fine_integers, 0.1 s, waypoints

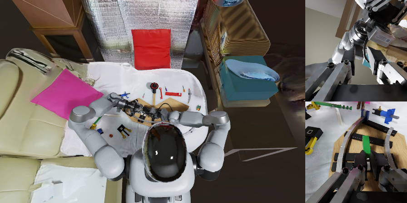R 495 90 114, 37 79 -48, 91 -41 2, 11. L 440 61 261, -21 -93 -28, 94 -11 -34, 24. Camera -80 34 1396, 47 -1 -88, -2 -100 -1
49501,9013,11381,-19411,-12699,-11704,1143,43996,6142,26059,14114,16142,-14092,2401

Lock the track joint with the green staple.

50107,9383,9216,-19541,-12788,-11198,0,43280,6998,25875,10688,17153,-16391,2446
